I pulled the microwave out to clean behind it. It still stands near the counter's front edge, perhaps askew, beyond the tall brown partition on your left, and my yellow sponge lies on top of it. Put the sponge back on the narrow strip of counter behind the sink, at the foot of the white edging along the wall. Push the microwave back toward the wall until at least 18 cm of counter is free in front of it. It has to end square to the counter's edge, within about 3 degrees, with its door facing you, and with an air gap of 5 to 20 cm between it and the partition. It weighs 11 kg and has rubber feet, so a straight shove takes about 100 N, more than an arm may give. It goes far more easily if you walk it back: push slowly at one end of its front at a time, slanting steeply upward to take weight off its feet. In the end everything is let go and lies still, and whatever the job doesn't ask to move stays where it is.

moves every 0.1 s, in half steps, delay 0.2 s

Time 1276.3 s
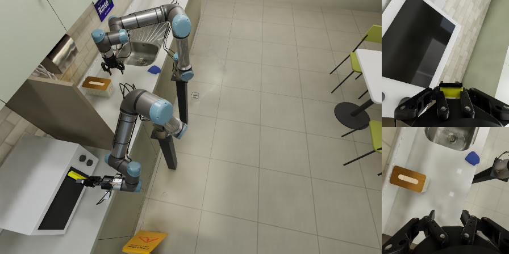C561 R362749493500600500599500512079 L343752305405470505524414454038

L487490476524504489490
L485484474526504489490
L485480472526504489490
L488482478521502492490
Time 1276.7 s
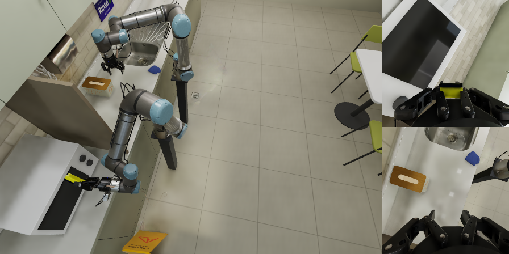C561 R362749493500600500599500512079 L341751302403475504519418446038

L485478476521502492490
L485474476521502492490
L488478480517502495490
L486476478519502494490
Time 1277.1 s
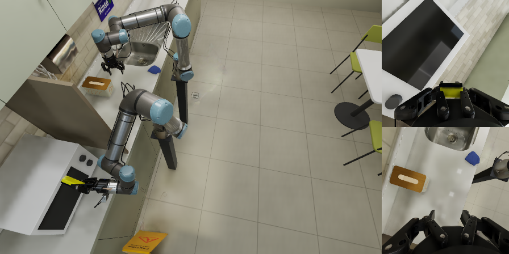C561 R362749493500600500599500512079 L339750299402479502515424436038

L483476475523502492490
L486482480519502494490
L484482477525502491490
L481484473529502491490
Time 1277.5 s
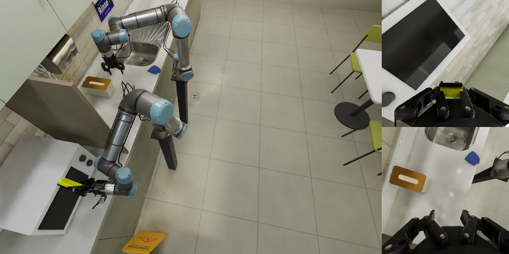C561 R362749493500600500599500512079 L337747296402481502512429430038

L484488479523502492490
L479488475529502491490
L477490474534502488490
L480492479529502491490
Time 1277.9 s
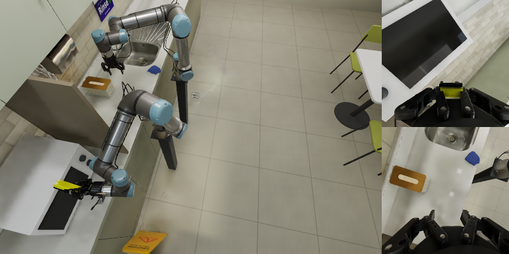C561 R362749493500600500599500512079 L336745293401485501509437423038

L477492476534502488490
L475494474538502487490
L470496471544502484490
L468498469548502483490
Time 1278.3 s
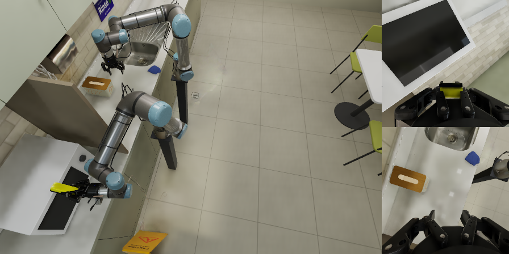C561 R362749493500600500599500512079 L333744290401489500506447415038

L464498468549502481490
L464500470551500480490
L462500470551500478490
L460500473551500478490
